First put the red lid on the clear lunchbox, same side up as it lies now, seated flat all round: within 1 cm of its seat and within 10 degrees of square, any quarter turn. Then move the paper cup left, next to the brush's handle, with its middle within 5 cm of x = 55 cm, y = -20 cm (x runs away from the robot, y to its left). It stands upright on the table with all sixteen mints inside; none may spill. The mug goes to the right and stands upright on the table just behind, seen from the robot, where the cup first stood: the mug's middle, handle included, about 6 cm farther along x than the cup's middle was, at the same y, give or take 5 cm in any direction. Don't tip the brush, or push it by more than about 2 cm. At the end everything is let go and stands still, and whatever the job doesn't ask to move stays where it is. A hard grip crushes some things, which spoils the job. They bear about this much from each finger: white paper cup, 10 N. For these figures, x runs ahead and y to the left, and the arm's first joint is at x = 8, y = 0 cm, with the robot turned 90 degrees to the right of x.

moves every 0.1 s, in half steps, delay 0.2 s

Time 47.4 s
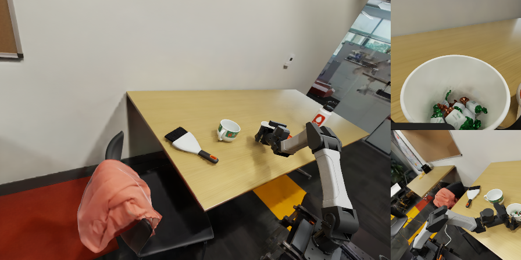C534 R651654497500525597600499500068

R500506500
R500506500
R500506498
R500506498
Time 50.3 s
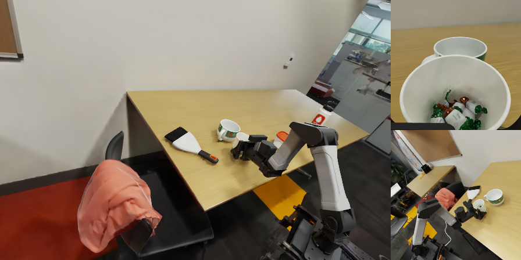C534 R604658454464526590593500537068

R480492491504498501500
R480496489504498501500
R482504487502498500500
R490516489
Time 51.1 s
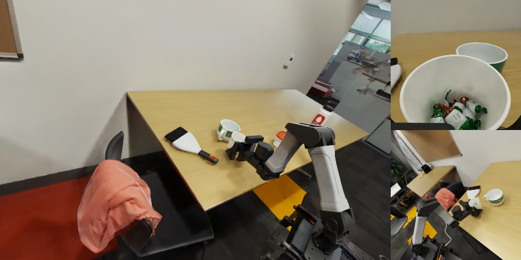C534 R597655449459522589591500542068

R501540492493500497500
R501530496
R500524498
R500522498
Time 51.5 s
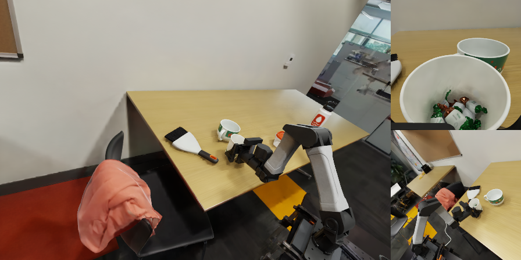C534 R597658448459523588591500542068

R500522498
R500520500
R498508502
R498504502
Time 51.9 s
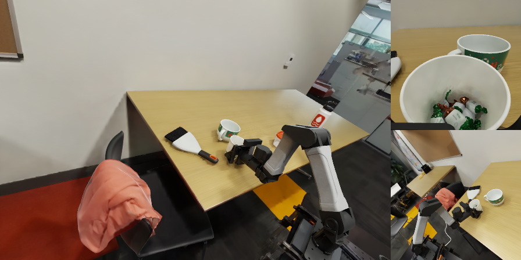C534 R597660448459524588591500542068

R498504502
R498504500
hold
hold
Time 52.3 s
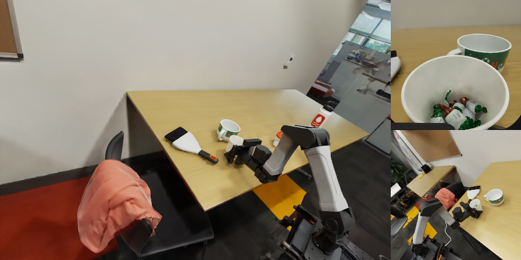C534 R597660448459524588591500542068

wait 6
R502502498500500500507
R500502498500500500507
R500502498500500500505
R500496502
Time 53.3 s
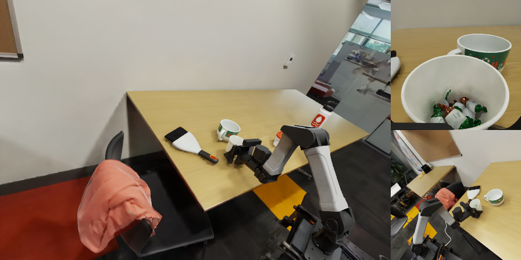C534 R597661448459524588591499542072

R503494504
R503494504
R513488482496502499500
R524482458491502497500
R537472438487502494500
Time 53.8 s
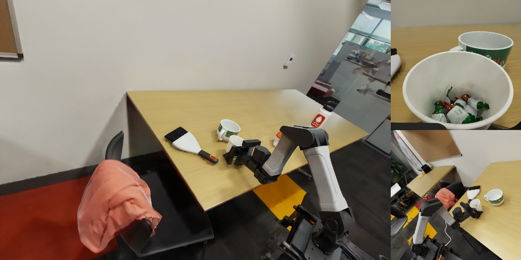C534 R597662447459525588591500542075

R544462432487502494500
R540458445491502495500
R552452472495502497462
R568448492495502497462
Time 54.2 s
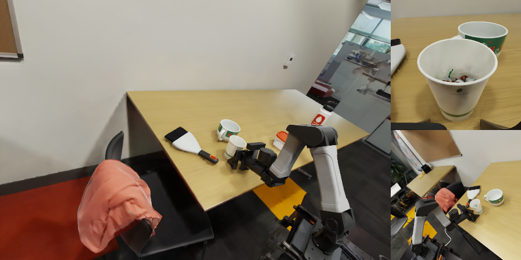C534 R601661437460534585591500542075

R580444504495502497477
R573436525497500496500
R558434538499498496507
R552430551502496498500
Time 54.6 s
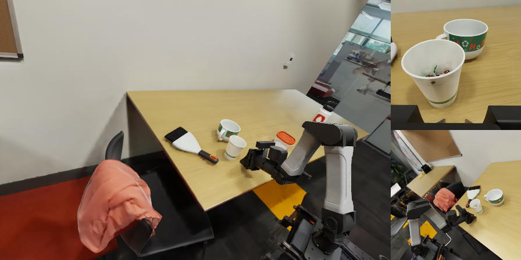C534 R612656435465540585593501538034

R532434550508496499500
R518428564510496498500
R509432571504496497500
R513424587504498497500
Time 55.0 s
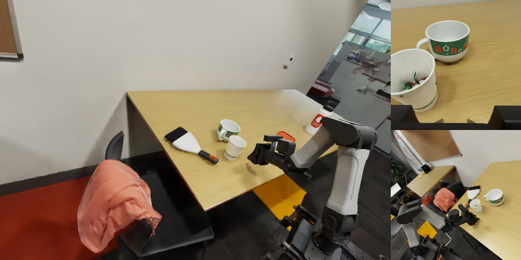C534 R620651440467546583593501536035

R515422573510500498500
R505420574510500498500
R495430574504500497500
R491426588503500495500
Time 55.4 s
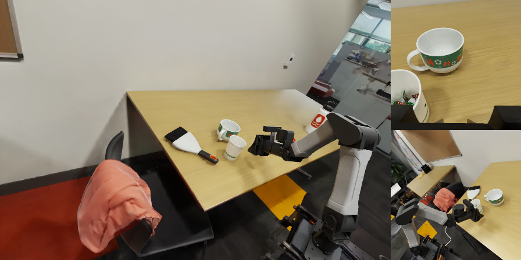C534 R621647450468550580593502536035

R495438572508500497500
R494460564503502495500
R494486552493502493500
R492492554493502493500
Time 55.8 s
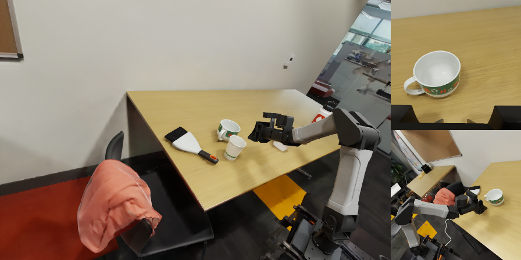C534 R618636462468549581593502535035

R488480552497502494500
R488480540
R489484532
R492492526497502496500
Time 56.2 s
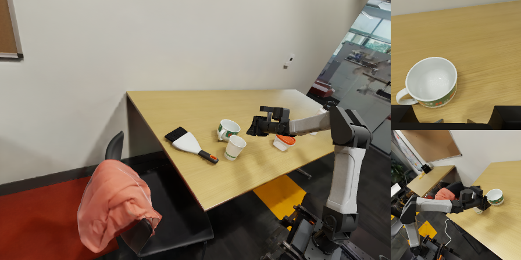C534 R617634470471554579594501534035

R493496521
R493496521
R493494519
R493494519
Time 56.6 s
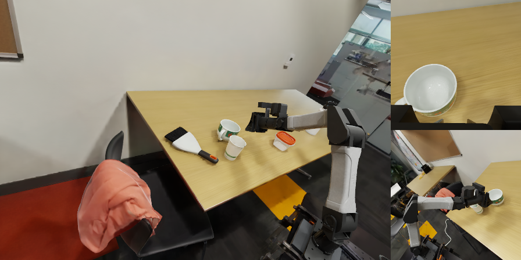C534 R616632474472555579594500533035

R493496517498500498500
R494496515
R495498509
R497500505
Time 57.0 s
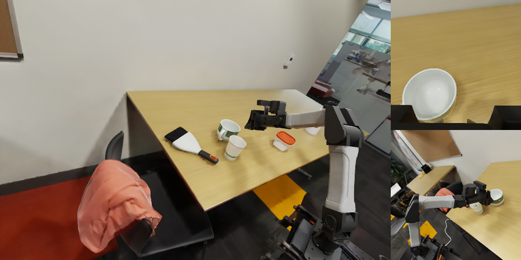C534 R615631477472555579594500533035

hold
hold
hold
hold
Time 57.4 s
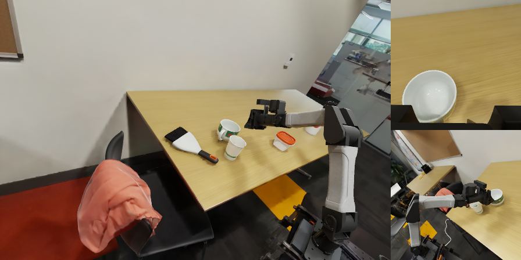C534 R615631478472555579594500533035

hold
hold
hold
hold
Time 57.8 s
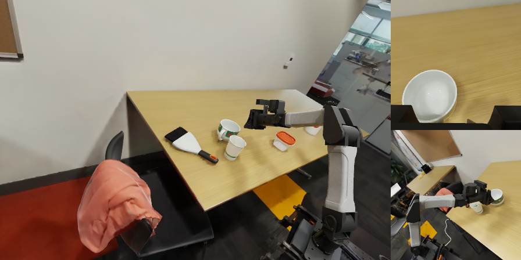C534 R614631478472556578594500533035

R492508526
R483516549
R476526568
R474532565
R477530560
R485516537
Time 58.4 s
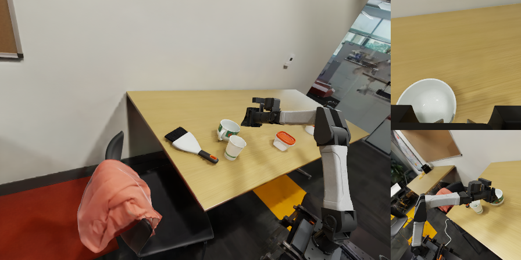C534 R611634486472556578594500534035

R492518526
R493520521
R493526521
R496528511
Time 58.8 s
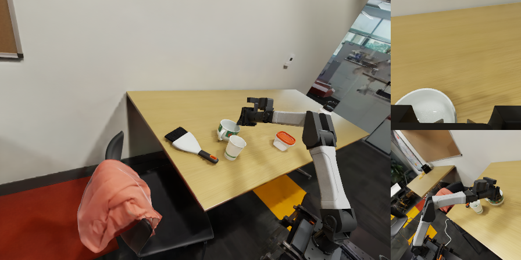C534 R609638493472556578594500534035

R497528505
R499522504
R499516506
R499516506
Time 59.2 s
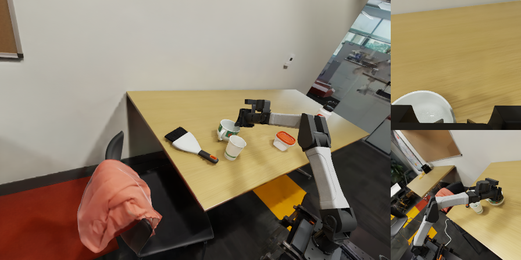C534 R608643495472556578594500534035

R499516506
R497516507
R499510506
R499504506
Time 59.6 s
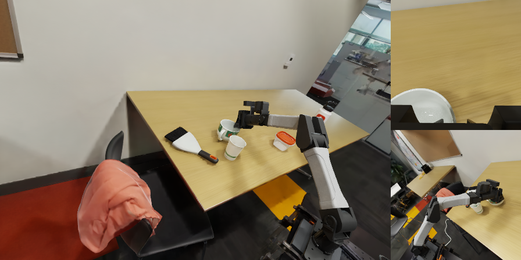C534 R608646495473557578594500534035

R499498506
R499494506
R499496504
R499496504
